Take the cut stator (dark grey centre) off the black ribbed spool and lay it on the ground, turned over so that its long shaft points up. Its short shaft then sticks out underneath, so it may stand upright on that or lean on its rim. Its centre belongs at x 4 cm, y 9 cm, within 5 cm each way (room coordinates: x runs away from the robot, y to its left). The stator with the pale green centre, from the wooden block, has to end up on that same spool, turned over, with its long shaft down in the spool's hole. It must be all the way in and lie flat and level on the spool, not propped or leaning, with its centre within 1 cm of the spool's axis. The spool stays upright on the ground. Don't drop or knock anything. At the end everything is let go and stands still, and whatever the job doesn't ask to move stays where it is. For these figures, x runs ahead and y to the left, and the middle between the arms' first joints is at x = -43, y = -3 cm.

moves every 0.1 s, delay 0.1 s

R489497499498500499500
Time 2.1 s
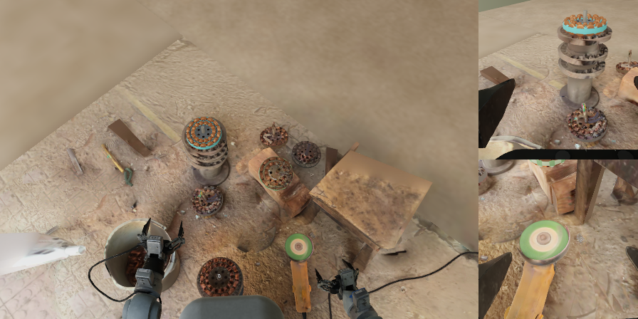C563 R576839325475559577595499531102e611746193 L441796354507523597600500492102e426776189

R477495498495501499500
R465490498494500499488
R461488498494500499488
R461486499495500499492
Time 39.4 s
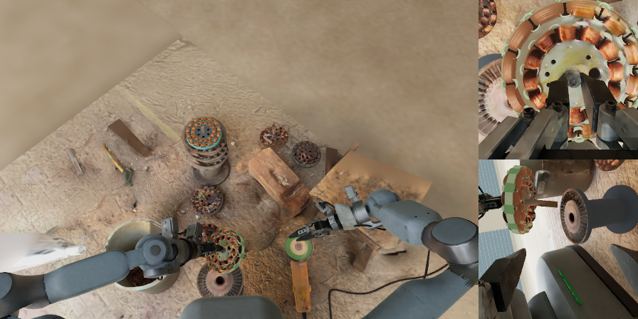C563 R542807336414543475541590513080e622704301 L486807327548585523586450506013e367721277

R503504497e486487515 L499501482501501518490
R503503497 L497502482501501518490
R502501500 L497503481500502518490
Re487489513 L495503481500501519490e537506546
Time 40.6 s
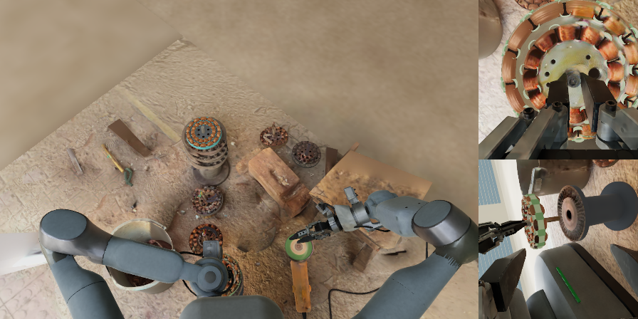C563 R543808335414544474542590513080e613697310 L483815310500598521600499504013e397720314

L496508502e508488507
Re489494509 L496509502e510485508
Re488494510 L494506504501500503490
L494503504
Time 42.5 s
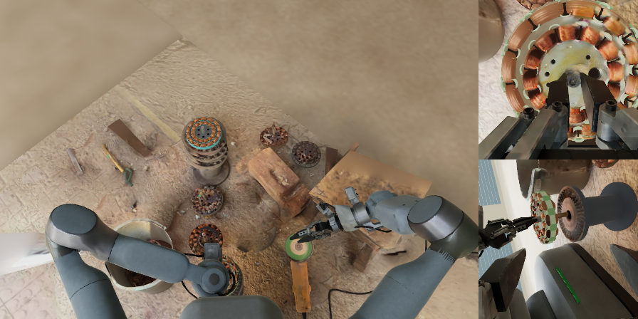C563 R543808335414544474542590513080e610696312 L482824311498598522600501504013e400719316

L500522497e509503505
L499515498
L499513499
L501513498
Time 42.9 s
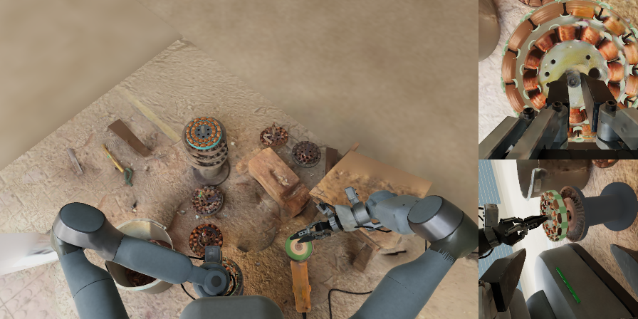C563 R543808335414544474542590513080e610696312 L482831311498598521600502504013e402721317

L501512498
L501510498
L501507498e506499504
L501507498e506498504
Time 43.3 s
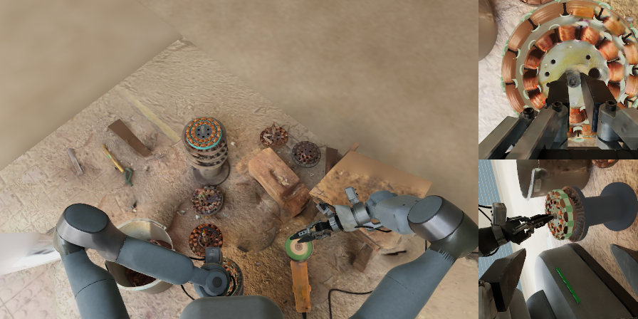C563 R543808335414544474542590513080e610696312 L482835311498598521600501504013e403723318

L501507499
L501508500
L502507499
L501504498
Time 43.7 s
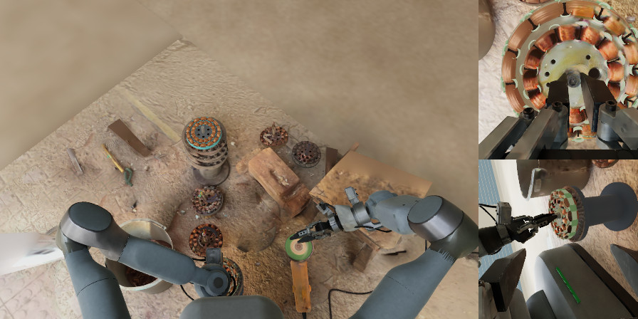C563 R543808335414544474542590513080e610696312 L482838311497598521600502504013e405723319

L501502498
L502501498
L502501498
hold
hold
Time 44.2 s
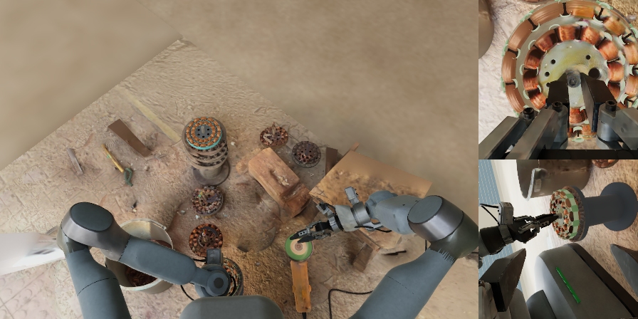C563 R543808335414544474542590513080e610696312 L482838311498598521600501504013e405723319

hold
L500500498
L499501497
L499501497
L500501498
L500501498500500500529
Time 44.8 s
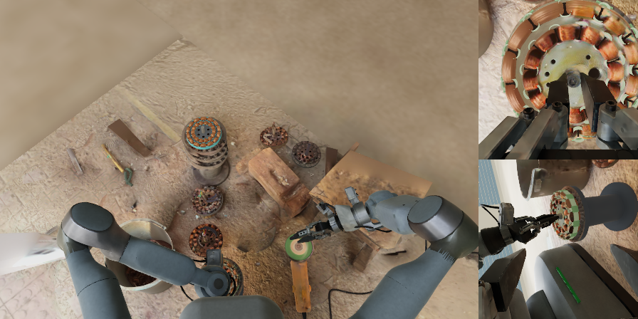C563 R543808335414544474542590513080e610696312 L482839311498598521600501505013e405724319

L500501498500500500529
L499502498500500500523
L498502498499500501507
L498502497
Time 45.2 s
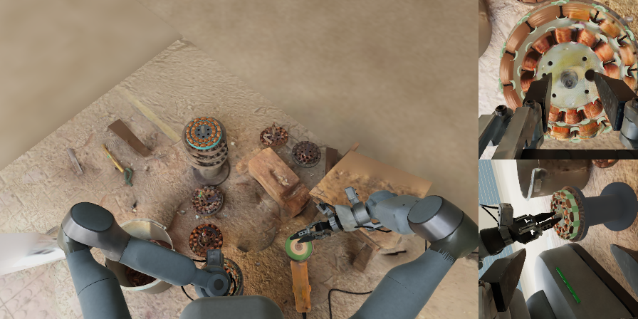C563 R543808335414544474542590513080e610696312 L483838311498598522600501504039e405724319

L498502499
L498501499
hold
L499490499
L500479500
L502463501501501499506
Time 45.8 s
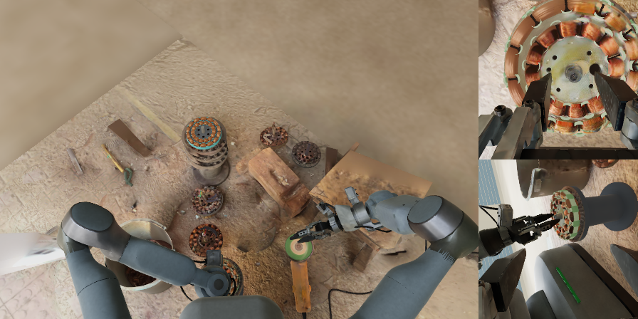C563 R543808335414544474542590513080e610696312 L482836310497598520600502505040e405722319

L502453499501501499506
L503452496501500499515
L504455496501500499512
L503467496501501499512
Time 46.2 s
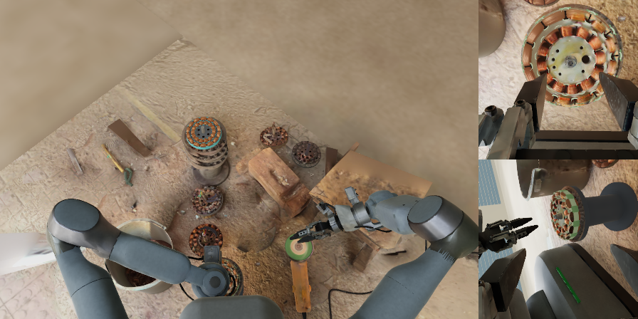C563 R543808335414544474542590513080e610696312 L482817308497598520600502505054e402713318

L503476499501501499507
L500488499
L501495502
hold
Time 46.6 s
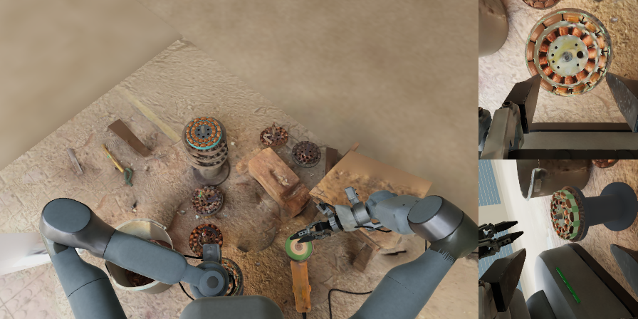C563 R543808335414544474542590513080e610696312 L482812308498598521600501504060e401709317

hold
hold
hold
hold
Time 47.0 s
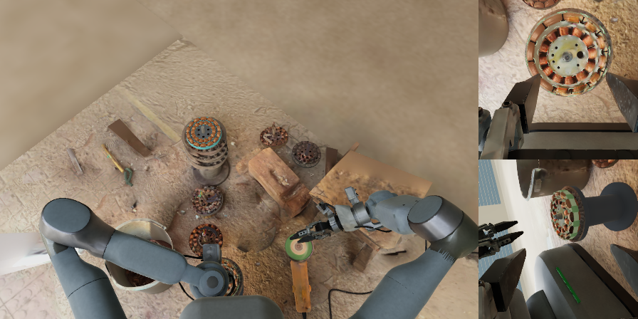C563 R543808335414544474542590513080e610696312 L482812308498598521600501504060e401709317

hold
hold
hold
hold
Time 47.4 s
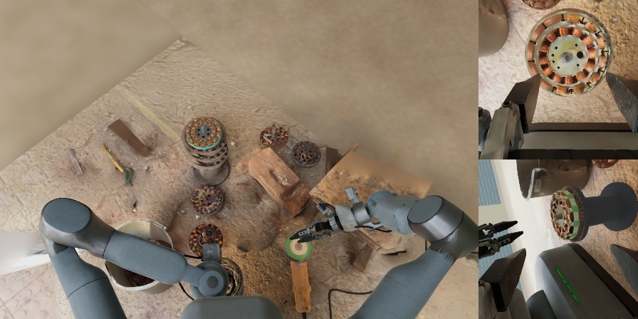C563 R543808335414544474542590513080e610696312 L482812308498598521600501504060e401709317

hold
hold
hold
hold
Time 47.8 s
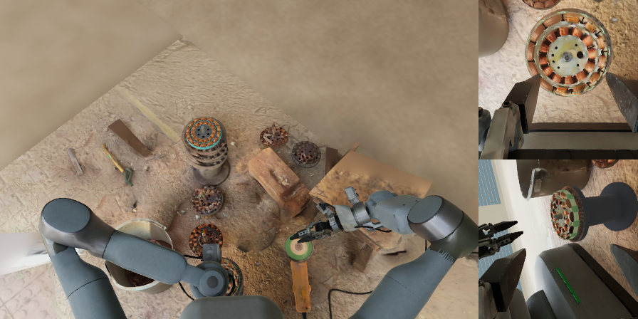C563 R543808335414544474542590513080e610696312 L482811308498598521600501504060e401709317

done
